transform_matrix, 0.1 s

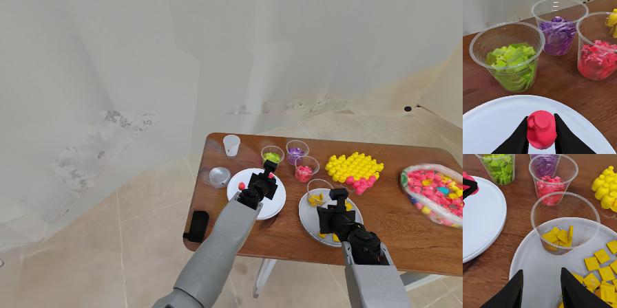R 509 -259 135, 81 4 -59, 7 -100 3, 33. L 677 -111 76, 74 -49 -45, -56 -83 -1, 22. Base. Camera 157 58 819, 66 -2 -75, -2 -100 0
right matrix: 0.583 0.067 0.810 0.509 0.060 -0.997 0.040 -0.259 0.810 0.025 -0.586 0.135; gripper: 0.033
left matrix: 0.367 -0.557 0.745 0.677 -0.257 -0.830 -0.494 -0.111 0.894 -0.010 -0.448 0.076; gripper: 0.022
base: 0.000 0.000 0.000

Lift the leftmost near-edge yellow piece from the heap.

right matrix: 0.565 -0.062 0.823 0.493 -0.022 -0.998 -0.061 -0.270 0.825 0.017 -0.565 0.121; gripper: 0.034
left matrix: 0.393 -0.476 0.786 0.674 -0.212 -0.879 -0.426 -0.115 0.895 0.001 -0.447 0.067; gripper: 0.018
